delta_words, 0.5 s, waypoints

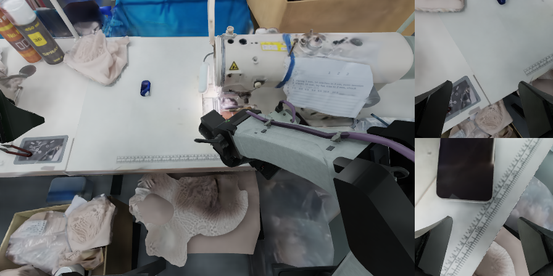R 169 539 225, 70 59 41, 57 -11 -81, 86. L -376 365 244, 40 57 72, 88 -2 -47, 87. Camera 569, 1 90 44, 100 -1 0

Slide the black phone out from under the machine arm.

R left 8 up 4 away 27 tipaway 6 cw 2 tipleft 2 open 1 L right 1 down 1 tipaway 0 open 1
